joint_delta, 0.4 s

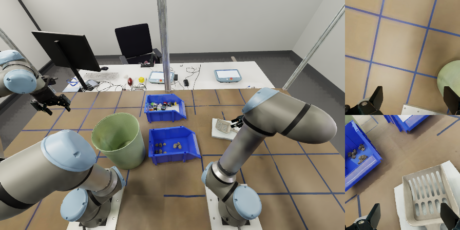R joints 43 -67 103 -85 -54 -114, 494 -475 110, 5 79 -62, 81 -39 -43, 88. L joints -49 -79 -94 -96 90 26, 399 543 379, 0 0 -100, 25 -97 0, 88. Camera -100 -70 917, 65 2 -76, -1 -100 -3

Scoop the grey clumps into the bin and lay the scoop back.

R404539532496574255500
